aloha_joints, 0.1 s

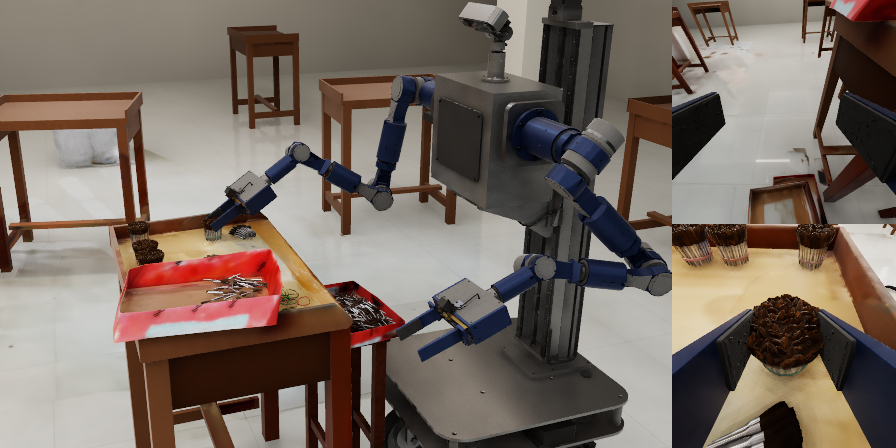R joints -80 85 104 -111 20 66 -16, 623 -343 46, 84 8 -54, 9 -100 -1, 43. L joints -43 -88 107 -146 33 34 -21, 386 408 28, 93 2 -37, 0 -100 -4, 86. Camera 984 1616 759, -32 -88 -34, -94 34 0
[-0.754, -1.531, 1.872, -2.542, 0.575, 0.590, -0.362, 1.00, -1.404, 1.482, 1.809, -1.934, 0.341, 1.153, -0.280, 0.51]

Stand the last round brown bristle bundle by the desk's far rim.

[-0.754, -1.531, 1.872, -2.542, 0.575, 0.590, -0.362, 1.00, -1.387, 1.483, 1.809, -1.934, 0.336, 1.170, -0.278, 0.00]
